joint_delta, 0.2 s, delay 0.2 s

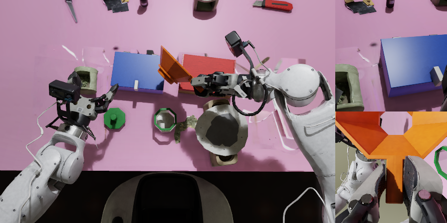R joints -57 -54 60 -90 20 16 63, 432 -63 201, 14 91 -39, -4 -39 -92, 17. L joints 93 -50 -61 -106 49 15 9, 451 202 150, 94 -28 -17, -26 -96 13, 107. Camera 229 3 925, 17 0 -98, 2 -100 0

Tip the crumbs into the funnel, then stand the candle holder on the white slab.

R522522467454433503489483 L519486488501523590457506
